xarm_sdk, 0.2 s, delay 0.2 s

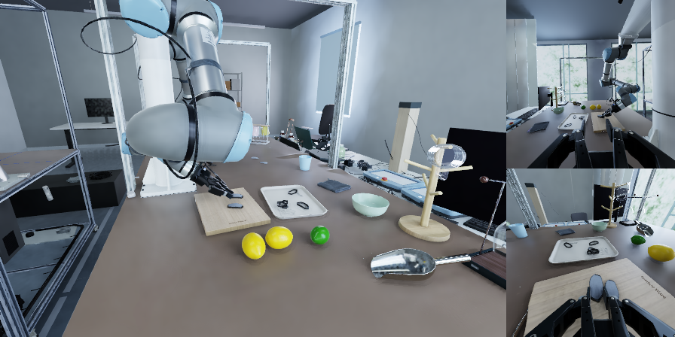R 239 -349 59, 78 -25 -58, -31 -95 0, 29. L 349 177 280, -1 -100 0, -100 1 0, 46. Camera 49 -1247 464, 29 91 -31, 95 -31 0
right.set_servo_cartesian([238.9, -348.5, 59.5, -180.0, -54.8, -17.9])
right.set_gripper_position(277)
left.set_servo_cartesian([348.9, 176.9, 279.7, 84.5, -89.7, 4.7])
left.set_gripper_position(440)

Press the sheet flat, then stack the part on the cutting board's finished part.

right.set_servo_cartesian([236.7, -357.5, 59.0, -179.9, -55.0, -18.4])
right.set_gripper_position(3)
left.set_servo_cartesian([348.8, 177.1, 279.8, 82.5, -89.8, 6.6])
left.set_gripper_position(444)
